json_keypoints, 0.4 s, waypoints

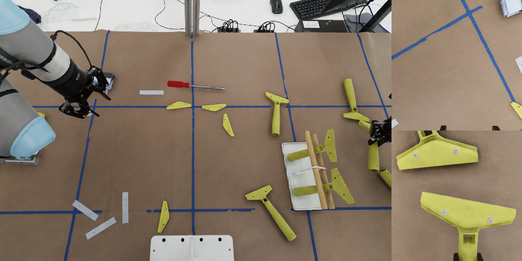R 418 -661 57, -26 9 -96, -33 -94 1, 23. L 481 261 235, 1 -18 -98, 86 -50 10, 53. Camera 188 6 779, 36 -2 -93, -2 -100 2
{"right": {"points": [449.6, -671.0, 172.9, 425.6, -640.6, 57.3, 411.3, -681.0, 57.6]}, "left": {"points": [479.7, 282.1, 352.8, 512.1, 242.5, 238.3, 449.3, 279.3, 231.1]}}

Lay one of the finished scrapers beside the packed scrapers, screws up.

{"right": {"points": [536.9, -558.4, 211.7, 519.2, -533.5, 95.2, 507.1, -549.8, 95.3]}, "left": {"points": [471.3, 118.9, 352.4, 507.4, 82.6, 237.8, 434.9, 95.2, 234.6]}}
